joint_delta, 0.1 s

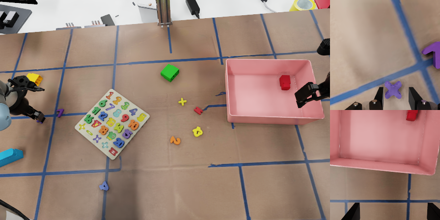R joints 67 -101 114 -104 -90 -23, 427 -410 251, 0 0 -100, 0 -100 0, 87. L joints -59 -114 -113 -43 90 53, 533 538 27, 0 0 -100, -38 -93 0, 37. Camera 186 -21 808, 41 4 -91, -4 -100 -6

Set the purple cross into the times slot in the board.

R500500500500500500501 L502485501515500501497
